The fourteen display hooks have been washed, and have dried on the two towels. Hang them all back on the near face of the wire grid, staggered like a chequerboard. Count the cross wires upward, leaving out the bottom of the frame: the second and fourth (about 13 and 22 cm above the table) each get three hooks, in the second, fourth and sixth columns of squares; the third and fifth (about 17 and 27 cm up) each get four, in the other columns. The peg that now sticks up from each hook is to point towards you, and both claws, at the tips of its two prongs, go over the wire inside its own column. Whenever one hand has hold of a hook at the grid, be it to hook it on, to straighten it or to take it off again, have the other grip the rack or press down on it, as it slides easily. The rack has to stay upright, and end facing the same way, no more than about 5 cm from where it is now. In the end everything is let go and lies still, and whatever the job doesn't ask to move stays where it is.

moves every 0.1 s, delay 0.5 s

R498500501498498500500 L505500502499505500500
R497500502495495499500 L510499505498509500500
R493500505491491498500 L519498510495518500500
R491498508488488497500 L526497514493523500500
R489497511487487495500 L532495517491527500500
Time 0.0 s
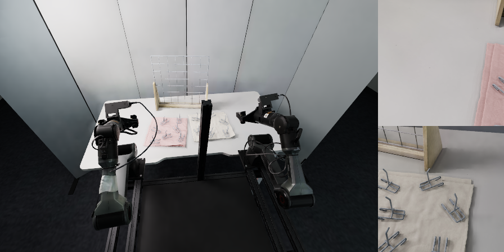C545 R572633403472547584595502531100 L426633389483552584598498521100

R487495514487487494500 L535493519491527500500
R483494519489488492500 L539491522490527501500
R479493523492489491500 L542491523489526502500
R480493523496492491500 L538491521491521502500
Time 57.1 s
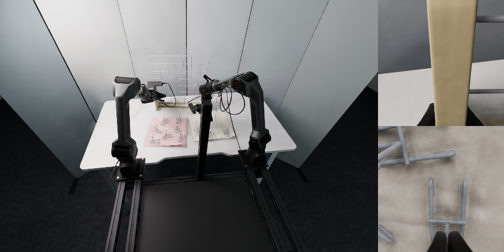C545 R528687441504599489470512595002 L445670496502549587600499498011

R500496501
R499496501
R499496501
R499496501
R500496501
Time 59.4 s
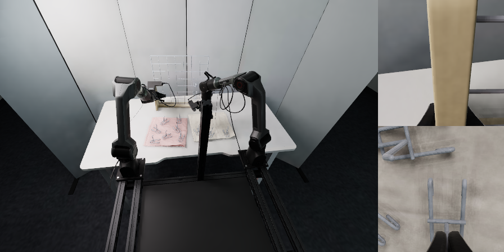C545 R527681441503600491471510595002 L445670496502549587600499498011

R486471524530531502499
R485470525531531507499
R483469526531530512499
R482469527531528516499
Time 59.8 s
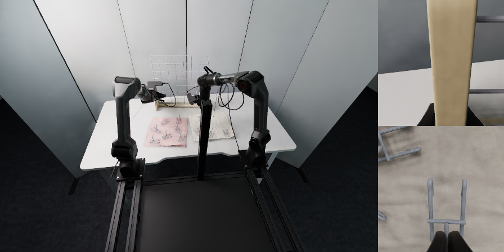C545 R524670446506599509486491599002 L445670496502549587600499498011

R481468527531527519499
R481468526530525522499
R481468525529524525499
R481468525528521528499
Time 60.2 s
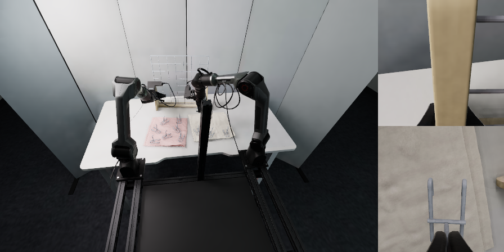C545 R521660453513591538520460589002 L445670496502549587600499498011

R481469524527519530499
R481470523525517532499
R481471522524515533499
R481473521522512534499
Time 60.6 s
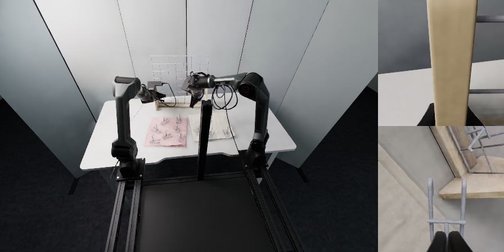C545 R516650461512576564553441561002 L445670496502549587600499498011

R481474521521510535499
R482479520518507533499
R483482519516505530499
R486488522512503524499
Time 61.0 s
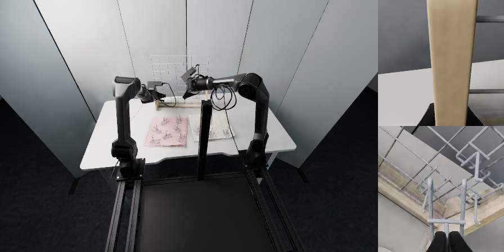C545 R511639469505556583583451528002 L445670496502549587600499498011

R488491525509501520499
R493496525505500512499
R495499523503499506499
R497502515
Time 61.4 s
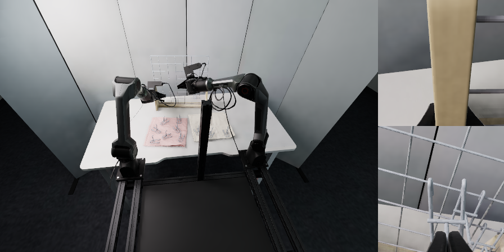C545 R506629475497536593598483509002 L445670496502549587600499498011

R497504508
R497504504
R497503503
R497503503
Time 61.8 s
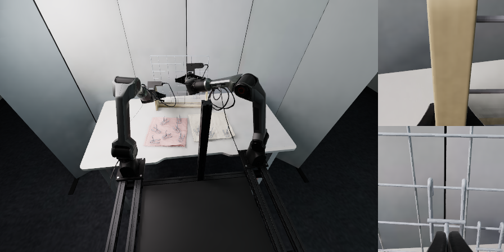C545 R504627482494527596600500507002 L445670496502549587600499498011

R497504503
R497504502
R497504502
R497504502
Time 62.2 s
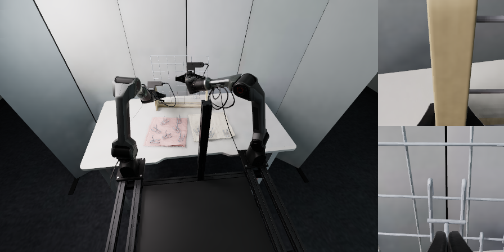C545 R503627484493527596600501507002 L445670496502549587600499498011

R497504502
R497504503
R497504502
R498503502
R499502502
R499502502
R499502502
R499502502
R499502501
R499502501
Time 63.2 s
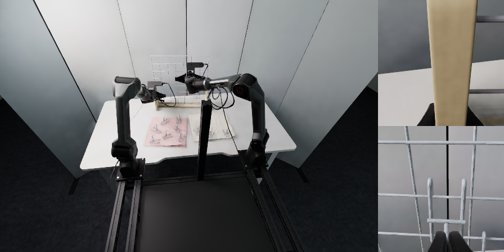C545 R503627484493527596600501507002 L445670496502549587600499498011

hold
hold
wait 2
R498502505
R496504510500501500499
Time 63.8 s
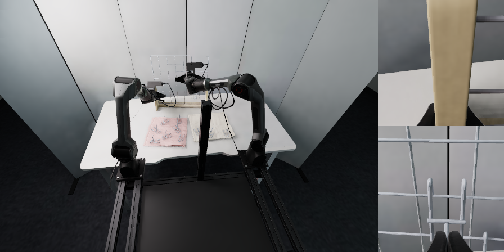C545 R503628484492527596600500508002 L445670496502549587600499498011

R497505512
R498504510500502499499
R499503507
R500502505
R502503504
R502504505
R501507503499501499499
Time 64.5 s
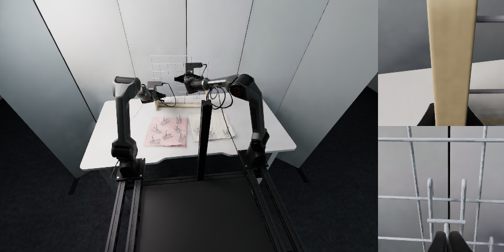C545 R502629488493527596600500507002 L445670496502549587600499498011

R501510501499501498499
R501514500498501497499
R502515499498501497499
R503515499498501497499
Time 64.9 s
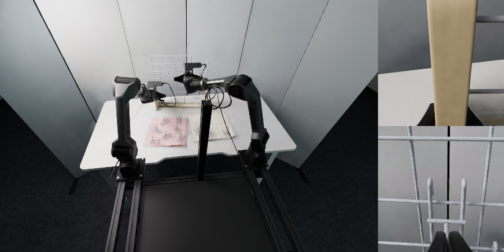C545 R502630489494527596600499506002 L445670496502549587600499498011

R503514498498501497499
R503507498499501498499
R503501498500501500499
R503502498
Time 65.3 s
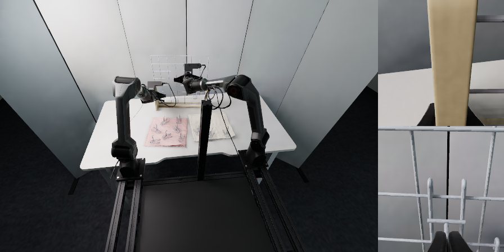C545 R501632489494527596600498506002 L445670496502549587600498498011

R503502498
R503502498
R503502498
R503502498
R503503498
R503502498
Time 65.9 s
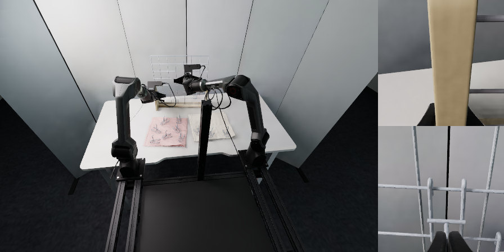C545 R501633489494528596600498506002 L445670496502549587600498498011

R503502498
R503502498
R503502498
R503502498
R503502498
R503502498
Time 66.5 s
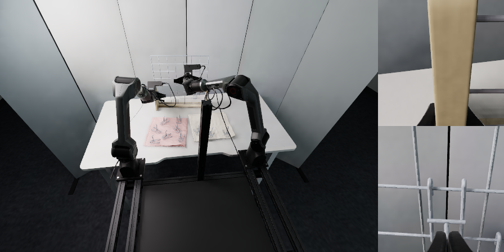C545 R501633489494527596600498506002 L445670496502549587600498498011

R503502499
R502502499
R502502499
R502502499
R503502499
R503502499
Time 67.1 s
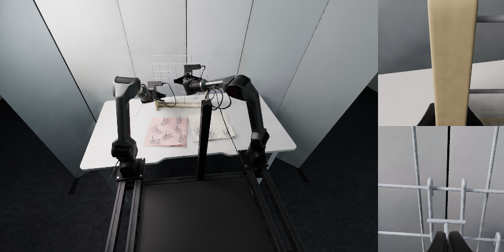C545 R501633489494527596600497507002 L445670496502549587600498498011

R502501499
R502502499
R502501499
R503501499499501500529
R503501499499501500529
R502500499499501500519
R500498500
R500497500
R499496500
R499496500
R499495493
R499493485
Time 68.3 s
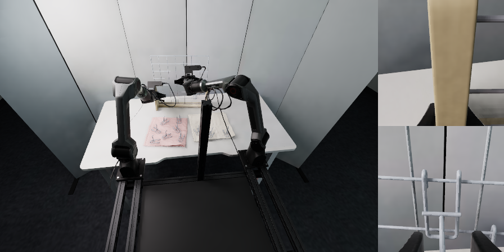C545 R502634489496529596600497505029 L445670496502549587600498498011

R499492472
R498490462500499500500
R503505453490500494500
R509519449481501489500
R514534450471499484500
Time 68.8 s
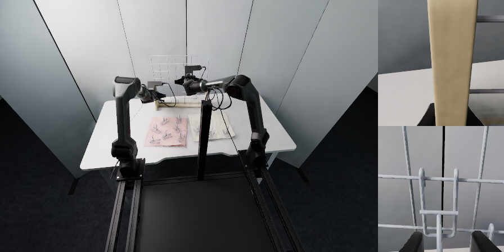C545 R503634487496529596600496505029 L445670496502549587600498498011

R516543451466497482500
R515546453463494483500
R515546454461493485500
R514544454460491489500
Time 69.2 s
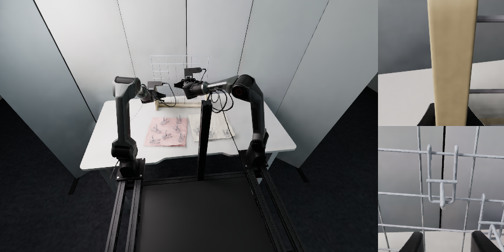C545 R503635473498537593600492505029 L445670496502549587600498498011

R513542456460490492500
R511538458460489496500
R510537458460488499500
R508534461463490502500
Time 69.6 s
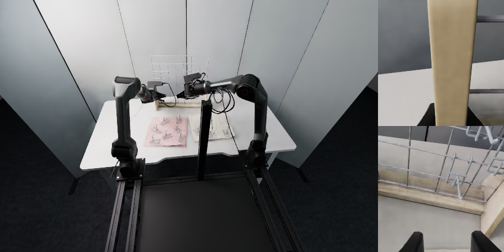C545 R509650457506570571596476515029 L445670496502549587600498498011

R507532465466491504500
R505528471472493505500
R504525476476495505500
R502519482482497505500
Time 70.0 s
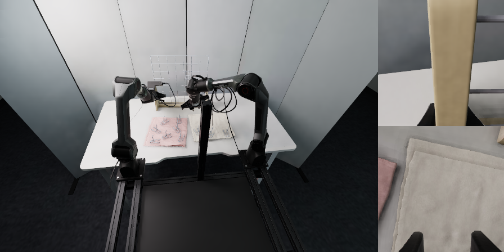C545 R514664443508594534592480535029 L445670496502549587600498498011

R500515486486498504500
R499509492492498503500
R498505497496499502500
R498502500
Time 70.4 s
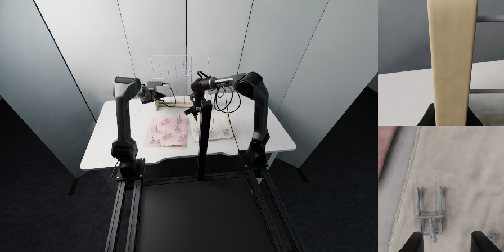C545 R518673433503600500589498545029 L445670496502549587600498498011

R497502501
R497502501
R497502502
R497502502
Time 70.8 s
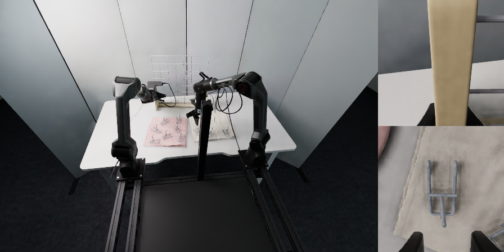C545 R519677429500599489588505546029 L445670496502549587600498498011

R497501502
R497501502
R497501502
R497501502
R497501502
R497501502
R496510501
R495519501499500503500
R495525501499500504500
R494527502500501504500
R494519503500501503500
R494515503
R495513502
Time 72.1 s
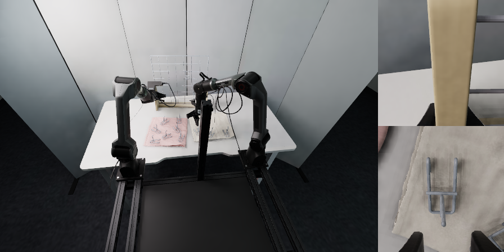C545 R519679428501599487588505547029 L445670496502549587600498498011

R495509503
R495505503
R495502503502500502471
R496501503502500502471
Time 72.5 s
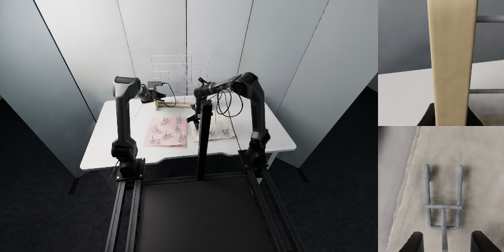C545 R519685428499599485589507546029 L445670496502549587600499498011

R496501503501500502485
R496501503
R496501503
R496501503
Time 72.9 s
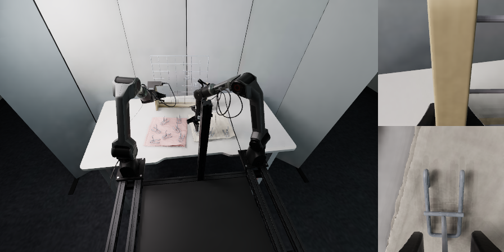C545 R519687428499599485589508546016 L445670496502549587600499498011

R496489503
R496478503
R497479503
R497484503
R498491502
R498494502
R498494502
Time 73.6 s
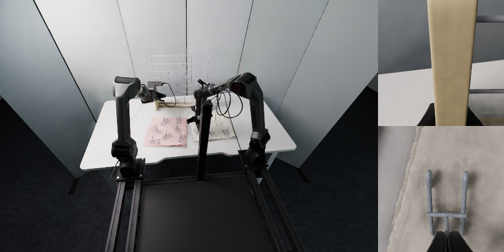C545 R518686428498599486588508546002 L445670496502549587600499498011

R498494502
R498494502
R498494502
R498494502
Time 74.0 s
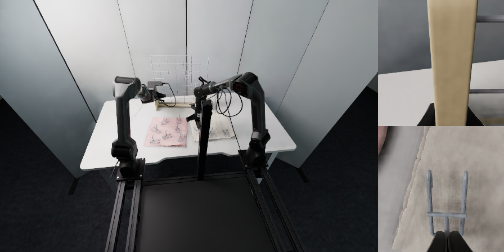C545 R518684428498599486588509546002 L445670496502549587600499498011

R499495502
R499496501
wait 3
R500492501
R500485501501500500499
R502474507507501499499
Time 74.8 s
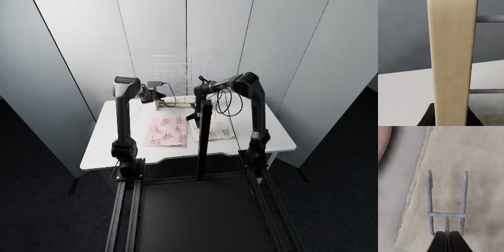C545 R517682428497599486588509546002 L445670496502549587600499498011

R504467513513503497499
R506463525524505496499
R507462534532507496499
R508461541537509498499
R509462545540510500499
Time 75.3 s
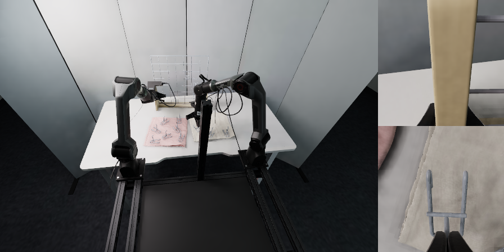C545 R517678429497599488589509545002 L445670496502549587600499498011

R509462547540510503499
R508461548540510505499
R507458550539509509499
R506455550539507511499
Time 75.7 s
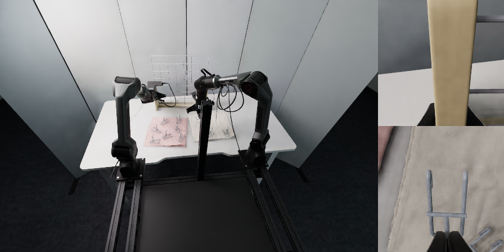C545 R520665438502598518592492538002 L445670496502549587600499498011

R506453550537505514499
R505453550535503515499
R505458547529501515499
R505463543525500513499
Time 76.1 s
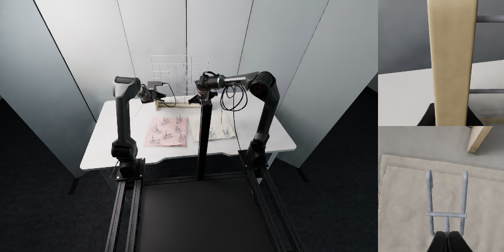C545 R524652454504581558596482519002 L445670496502549587600499498011

R502473537517498509499
R500481532512497506499
R499492526506497503499
R496499522503497501499
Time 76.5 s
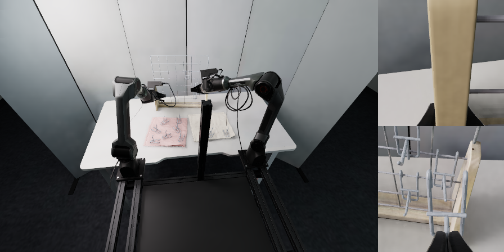C545 R527637470498552585600493506002 L445670496502549587600499498011

R495503513
R495504507
R495504503
R495504502
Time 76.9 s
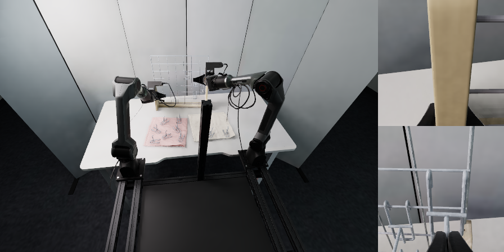C545 R529628481493537593600503506002 L445670496502549587600499498011

R495504502
R495504502
R495504502
R496504502
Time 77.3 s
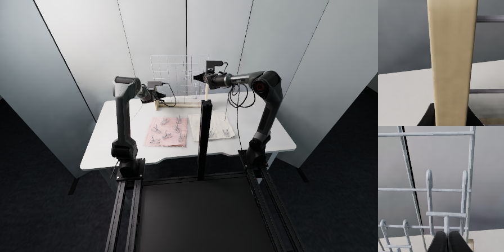C545 R529628484492536593600504507002 L445670496502549587600499498011

R496504501
R496503501
R497502501
R497503501
R497503501
R497503501
R497502501
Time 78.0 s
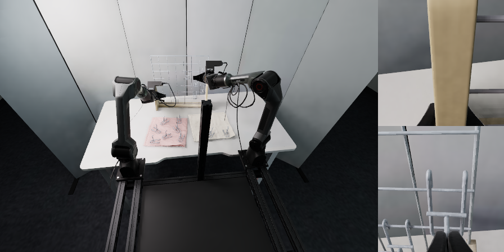C545 R528628484492536593600503507002 L445670496502549587600499498011

R498502500
R498502500
R498502500
R498502501
R498502501
R496506505499500499499
R495509509499500498499
R496509511
R498508510499501498499
R498506508
R498504506
R499505505
R500506506499501498499
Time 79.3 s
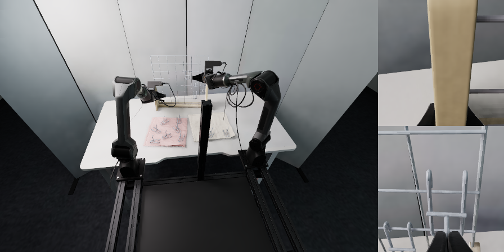C545 R527630486493537593600503507002 L445670496502549587600499498011

R499510504
R499514502498500497499
R501516500497500496499
R501517499497500496499
